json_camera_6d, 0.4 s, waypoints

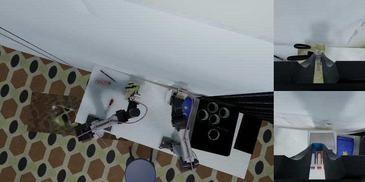R 263 32 1226, 18 -72 67, 97 22 -3, 23. L -6 3 1282, 24 -92 30, 97 26 3, 13. Camera 1471, -1 -6 -100
{"right": {"position": [0.263, 0.032, 1.226], "rotation": [0.131, -0.660, -0.740, 0.975, 0.223, -0.026], "gripper": 0.023}, "left": {"position": [-0.006, 0.003, 1.282], "rotation": [0.105, -0.282, -0.954, 0.966, 0.257, 0.031], "gripper": 0.013}}

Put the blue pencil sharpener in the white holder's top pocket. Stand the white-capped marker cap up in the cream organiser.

{"right": {"position": [0.265, 0.022, 1.243], "rotation": [0.116, -0.664, -0.739, 0.979, 0.201, -0.026], "gripper": 0.018}, "left": {"position": [-0.012, 0.016, 1.348], "rotation": [0.151, -0.308, -0.939, 0.959, 0.276, 0.064], "gripper": 0.008}}
